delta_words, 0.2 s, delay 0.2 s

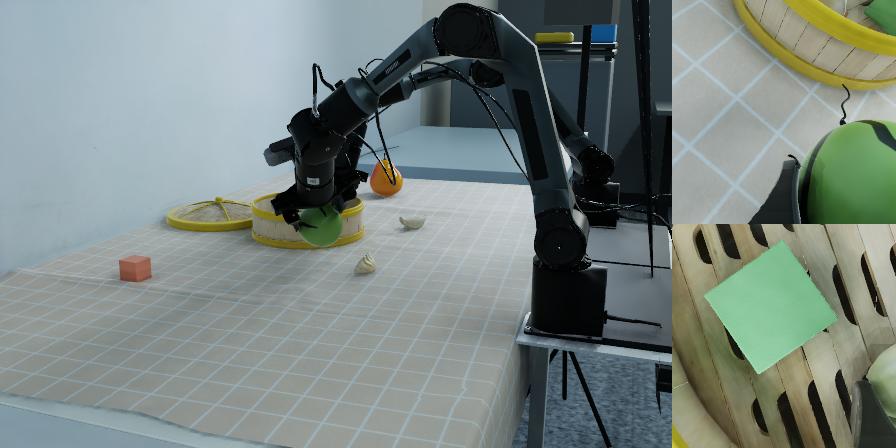R -12 322 1430, -26 93 -25, -62 3 78, 22. L -34 277 1184, -1 68 73, 91 -29 28, 71. Camera 368, 0 24 97, 100 1 0

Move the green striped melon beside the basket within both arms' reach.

R left 2 up 2 ccw 1 tipleft 1 close 5 L right 46 up 2 away 30 tipnear 1 cw 7 tipleft 4 close 6
